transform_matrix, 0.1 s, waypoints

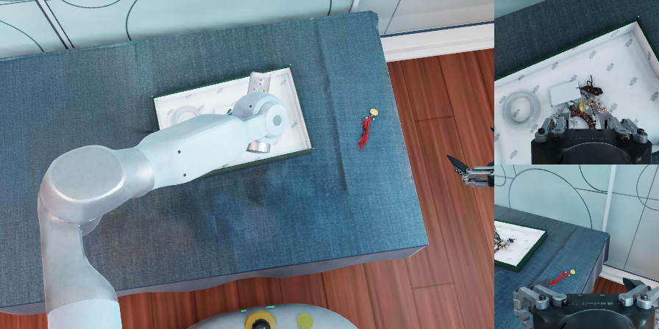R 418 -449 231, 75 31 -59, 40 -92 2, 104. L 579 -28 61, 33 6 -94, -26 -95 -16, 43. Camera 133 25 1274, 28 -4 -96, -14 -99 0
right matrix: 0.532 0.399 0.747 0.418 0.253 -0.917 0.309 -0.449 0.808 0.025 -0.589 0.231; gripper: 0.104
left matrix: 0.908 -0.260 0.328 0.579 -0.296 -0.953 0.065 -0.028 0.296 -0.155 -0.943 0.061; gripper: 0.043

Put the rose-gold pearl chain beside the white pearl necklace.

left matrix: 0.923 -0.209 0.324 0.579 -0.248 -0.965 0.082 -0.034 0.296 -0.156 -0.942 0.060
